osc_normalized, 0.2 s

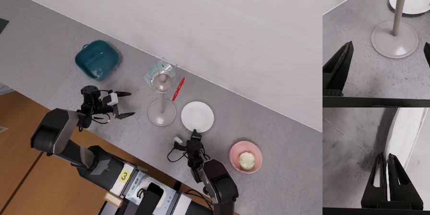R 361 -63 26, 80 26 -54, 52 16 84, 4. L 311 265 161, 62 -71 -33, -75 -66 -1, 88. Camera 128 7 990, 27 14 -95, 46 -89 0

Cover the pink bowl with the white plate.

[0.004, -0.002, 0.070, -0.009, -0.001, 0.000, 1.00, 0.000, 0.000, 0.000, 0.000, 0.000, 0.000, -1.00]
